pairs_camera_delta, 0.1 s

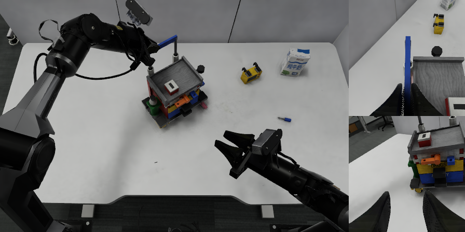R 123 59 670, -76 -43 48, 65 -53 55, 33. L -54 -183 721, 59 -6 81, 56 75 -35, 6. Camera 840, 0 -43 -90

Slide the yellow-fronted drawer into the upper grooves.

R: position x=+0 y=+0 z=+0 rotation rx=+0.1 ry=-0.1 rz=+0.0 grip=+1 | L: position x=+1 y=+3 z=+6 rotation rx=-0.1 ry=-0.2 rz=+0.5 grip=-6
